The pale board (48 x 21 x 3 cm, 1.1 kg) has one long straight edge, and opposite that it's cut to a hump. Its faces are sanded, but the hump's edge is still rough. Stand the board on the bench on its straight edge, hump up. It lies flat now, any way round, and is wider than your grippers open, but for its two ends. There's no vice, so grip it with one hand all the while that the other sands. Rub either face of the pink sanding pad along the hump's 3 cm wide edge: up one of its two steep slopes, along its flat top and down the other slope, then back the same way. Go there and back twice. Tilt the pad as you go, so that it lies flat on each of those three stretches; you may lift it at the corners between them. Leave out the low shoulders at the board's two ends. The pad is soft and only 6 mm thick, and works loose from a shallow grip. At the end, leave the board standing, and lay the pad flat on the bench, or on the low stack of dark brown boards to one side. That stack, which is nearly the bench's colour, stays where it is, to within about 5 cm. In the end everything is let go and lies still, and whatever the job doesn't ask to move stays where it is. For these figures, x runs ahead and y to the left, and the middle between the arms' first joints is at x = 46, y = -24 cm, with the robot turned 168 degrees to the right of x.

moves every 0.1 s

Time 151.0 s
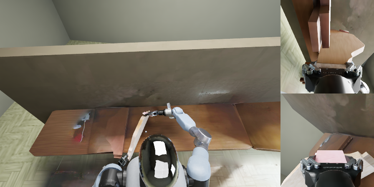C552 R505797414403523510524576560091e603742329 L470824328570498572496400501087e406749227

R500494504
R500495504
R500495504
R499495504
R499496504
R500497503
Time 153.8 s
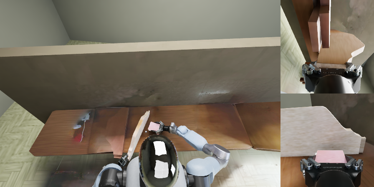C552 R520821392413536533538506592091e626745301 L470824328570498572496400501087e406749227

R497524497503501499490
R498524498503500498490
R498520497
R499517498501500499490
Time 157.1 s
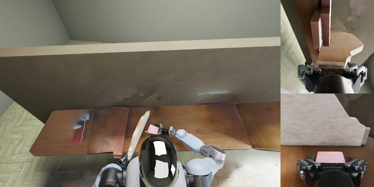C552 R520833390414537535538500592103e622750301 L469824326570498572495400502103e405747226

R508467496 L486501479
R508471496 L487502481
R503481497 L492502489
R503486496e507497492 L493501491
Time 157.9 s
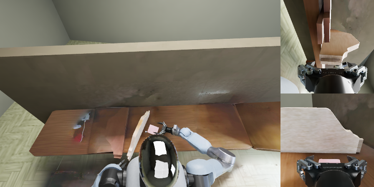C552 R526818388414536536538499592103e631742295 L462824315570498572495400502103e403743223

R503493498 L496500495
R502494498 L496500496e503500495
R502494498 L497500496e504500495
R502494498 L496500496
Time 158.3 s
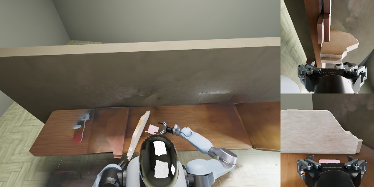C552 R527815387414536536538499592103e633740294 L461824313570499572496400502103e404742222

R502495499 L497500496
R501497499 L498500498
hold
hold
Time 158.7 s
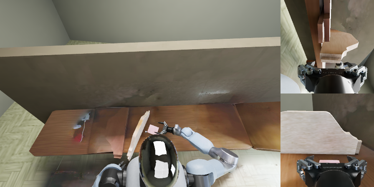C552 R528814387414536536538499593103e633740294 L460824313570499572496400502103e404742222

hold
hold
hold
hold
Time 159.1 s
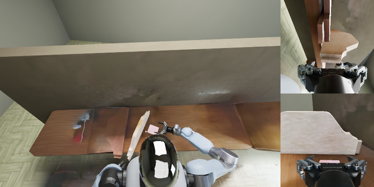C552 R528814387414536535538500593103e633740294 L460824313570499572496400502103e404742222

hold
hold
hold
hold
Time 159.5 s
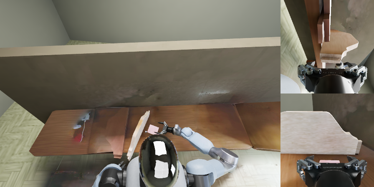C552 R528814387414536535538500593103e633740294 L460824313570499572496400502103e404742222

hold
hold
hold
hold
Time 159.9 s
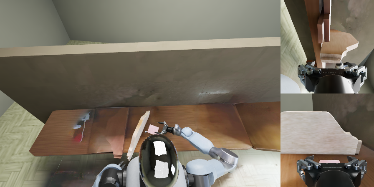C552 R528814387414536535538500593103e633740294 L460824313570499572496400502103e404742222

done
